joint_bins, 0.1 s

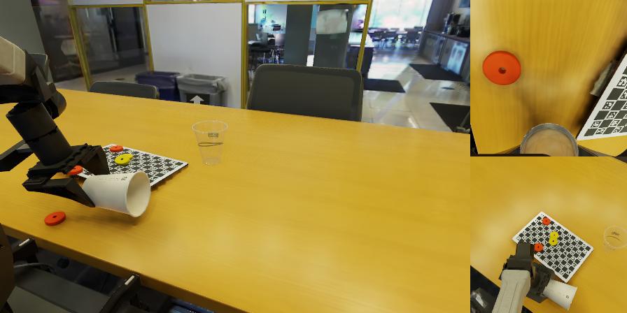R joints 33 91 55 -49 14 -67, 262 73 59, 20 -17 -96, 97 17 17, 65. Camera -82 -365 377, 83 34 -45, 38 -93 0

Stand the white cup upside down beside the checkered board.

126 132 134 143 129 137 218
